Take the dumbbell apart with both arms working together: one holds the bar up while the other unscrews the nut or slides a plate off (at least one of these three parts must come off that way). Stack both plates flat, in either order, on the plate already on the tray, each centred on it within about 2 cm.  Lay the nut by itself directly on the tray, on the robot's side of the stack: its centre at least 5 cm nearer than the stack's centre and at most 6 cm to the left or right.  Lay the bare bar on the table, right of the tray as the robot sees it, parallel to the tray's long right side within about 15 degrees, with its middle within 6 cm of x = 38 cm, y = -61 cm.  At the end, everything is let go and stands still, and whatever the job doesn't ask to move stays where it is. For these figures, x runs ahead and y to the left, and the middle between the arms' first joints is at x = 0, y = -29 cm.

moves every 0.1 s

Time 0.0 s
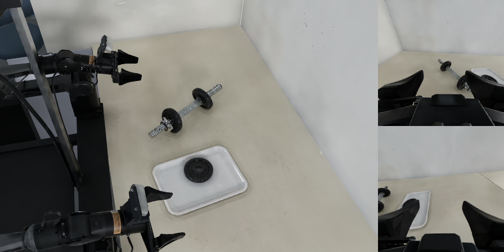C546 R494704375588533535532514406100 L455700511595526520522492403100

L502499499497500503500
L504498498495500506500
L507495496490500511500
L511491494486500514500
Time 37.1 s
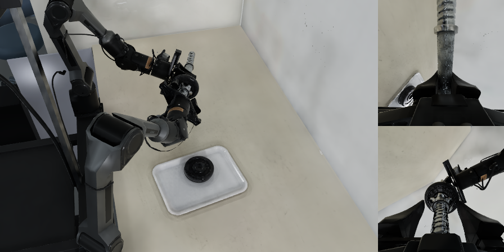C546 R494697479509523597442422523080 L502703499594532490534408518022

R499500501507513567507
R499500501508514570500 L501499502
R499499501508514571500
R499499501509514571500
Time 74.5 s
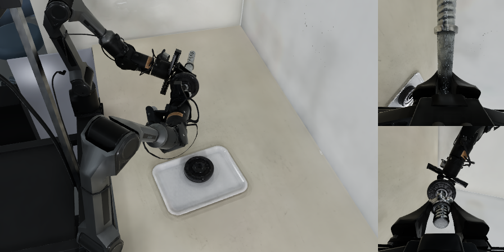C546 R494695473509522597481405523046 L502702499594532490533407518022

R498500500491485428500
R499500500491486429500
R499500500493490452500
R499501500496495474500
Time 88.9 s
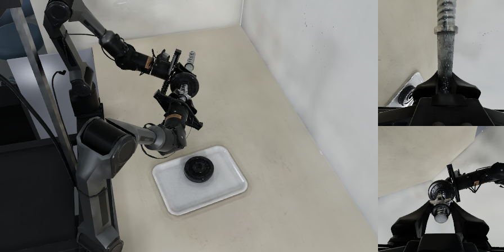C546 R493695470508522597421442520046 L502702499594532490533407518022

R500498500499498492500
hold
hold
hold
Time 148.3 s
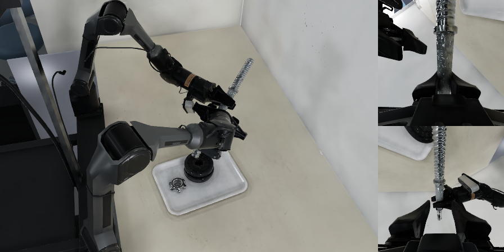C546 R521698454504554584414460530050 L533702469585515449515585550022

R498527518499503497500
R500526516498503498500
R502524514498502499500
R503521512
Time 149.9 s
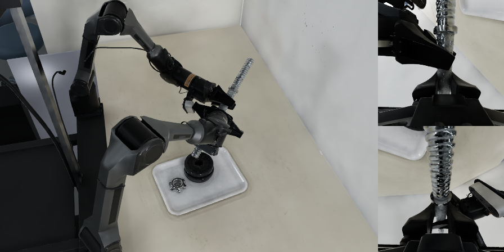C546 R522709466509554583414462535025 L533702469585515449515585550022

R498505501499498499476
R498505501499498499476
R498504501499499499476
R498504501
R498504500
R498504500
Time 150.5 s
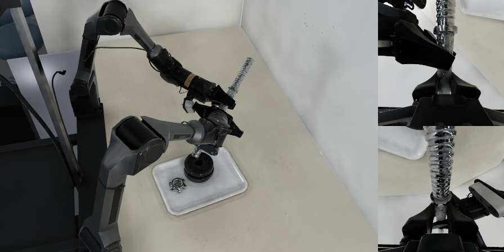C546 R522709466509554584414462534025 L533702469585515449515585550022

R498503500
R498503500
R498503500
R498503500
R498503500
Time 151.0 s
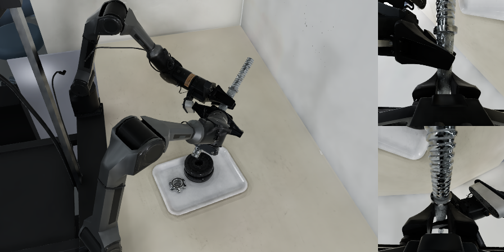C546 R522709466510554583414463534025 L533702469585515449515585550022

R499502500
R499502500
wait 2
L500499499500500500540
L500499499500500500540
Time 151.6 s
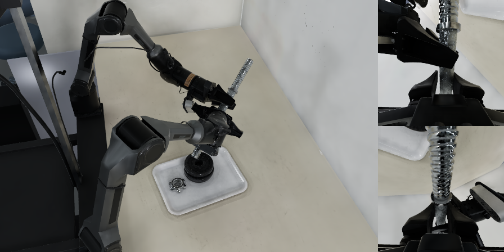C546 R521711466509556582413464534025 L533702469585515449515586549040

L500500499500500500540
R502491500 L499502500502500500533
R504485501503501500490 L499504501503500500518
R504483502504501500490 L499507501504500501507
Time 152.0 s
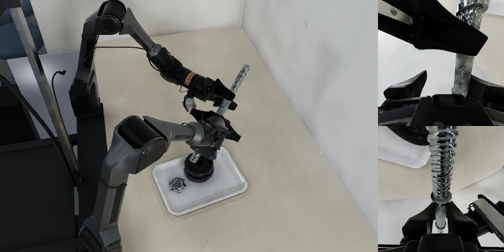C546 R520715465508558581413464534025 L533699469585512449516587547084

R504483502504501500490 L499511501504500502500
R504484502504501500490 L499511502504500502500
R503485502503501500490 L499510502503500502500
R506485500503500499490 L491511507503500504500
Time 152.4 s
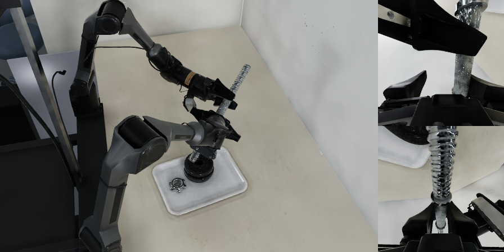C546 R520714466507558581414462534025 L533698469585511449517586548084

R509485498503500499490 L483512512504500506500
R514486494 L472514517505500508500
R522486489501503498490 L464519523505500511500
R528488486501505498490 L467522522505500512500
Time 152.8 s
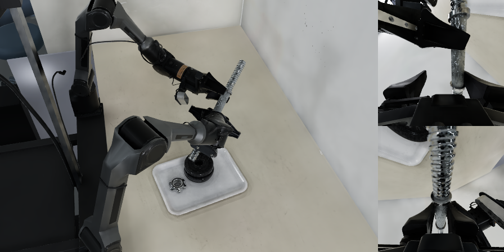C546 R519712465502557582412462528025 L526694473585513449518584552085

R534489478499508498490 L469525519504500513500
R535488472499508497490 L471529517503499514500
R527485467498506495490 L479538514502498516500
R519484464497505494490 L487541510502498516500
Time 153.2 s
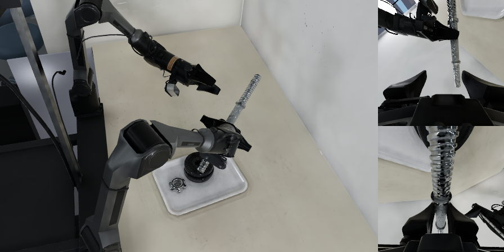C546 R528716454507563577415463538025 L519691476584513447520582553085

R511483467497504494490 L492540507501498515500
R507484466496503494490 L493540507501497514500
R507486464496504493490 L494539507501497514500
R509487462495505493490 L494539507501497514500
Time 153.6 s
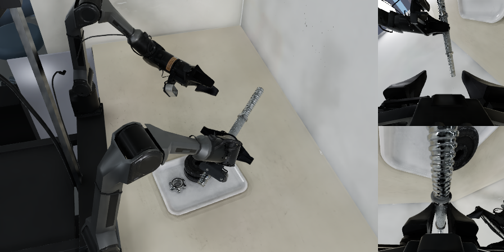C546 R528717442510569571415468543025 L518693477584516447518583553085

R511490460494506493490 L496533506501497512500
R513492459494506493490 L498526505501498509500
R513494458493507493490 L499516503501499506500
R514496458493507493490 L500507501
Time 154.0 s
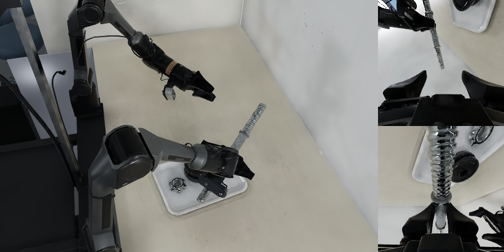C546 R528719428513576564416474548025 L517700478583524449509584554085

R514498458493507493490 L500502500
R515499458493508493490
R516500457492508494490
R516502456492509494490
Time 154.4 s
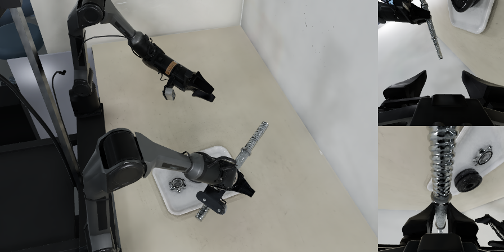C546 R529722414516582556418479554025 L517700478583524449508584554085

R517502456492509493490
R517504456491509494490
R517506455491508494490
R518506455491508494490
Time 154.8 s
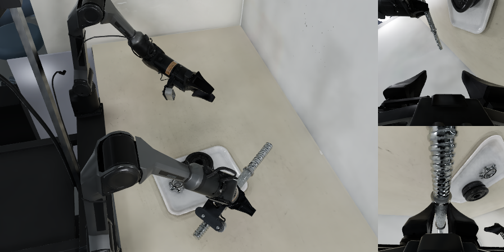C546 R529726401517587547422483560025 L517700478583524449508584554085

R518507454491508495490
R517509454490508495490
R516511454490508496490
R515515454490509497490
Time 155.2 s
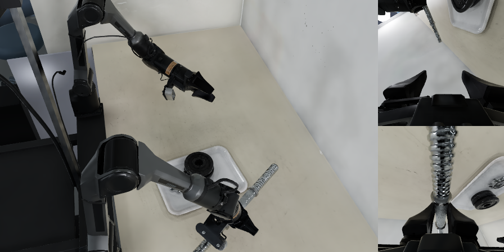C546 R531730388518591538425488565025 L517700478583524449508584554085

R515519455491510498490
R515518460492509498490
R514521467494511499490
R513521474496513499490
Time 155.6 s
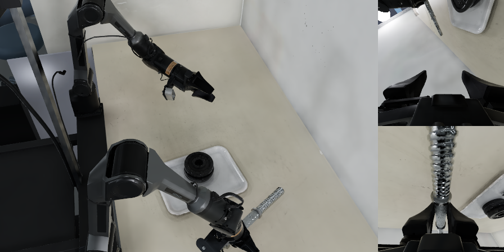C546 R532737377517594530432489572025 L517700478583524449508584554085

R513520480497513498490
R512518486498513498490
R512516490500513498490
R512513492500512497490
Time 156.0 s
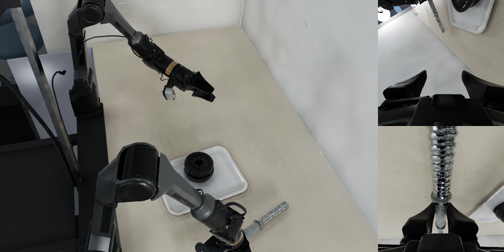C546 R532743375517594528441487579025 L517700478583524449508584554085

R512511492500511497490
R511510492499510497490
R510507492499507496490
R509507492499507496490
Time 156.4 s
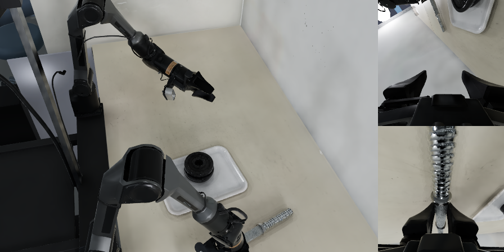C546 R532746375518594529447484584025 L517700478583524449508584554085

R509508492499507497490
R509509491498507497490
R509507491497505497490
R508504491497504497490
